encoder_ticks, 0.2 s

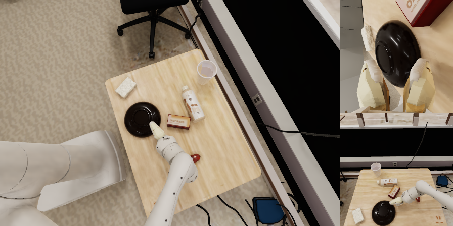R joints -36 63 68 85 -7 61 -174, 428 -5 67, -19 79 -58, 11 -57 -82, 73. Camera 443 -161 911, 10 24 -97, 93 -38 0
1637,2769,2826,3013,1969,2740,65,73

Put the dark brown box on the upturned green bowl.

1688,2677,2800,3041,1927,2688,227,84
